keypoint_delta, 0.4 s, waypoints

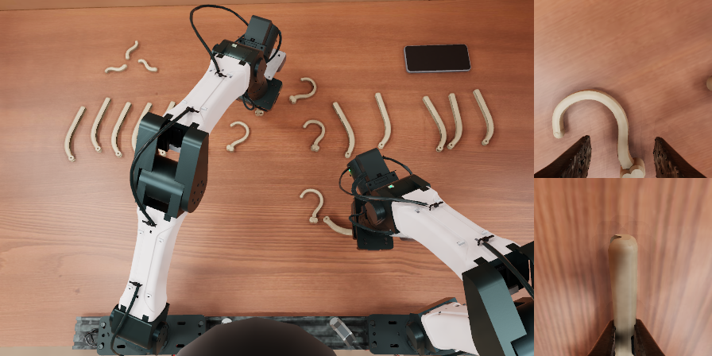R 164 901 183, -8 100 0, 1 0 -100, 11. L -42 901 486, 10 97 23, 90 1 -43, 38. Camera 930, -3 95 31, 100 3 0

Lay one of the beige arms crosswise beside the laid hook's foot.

R498512499500500488499500510 L500513500505500497497500502
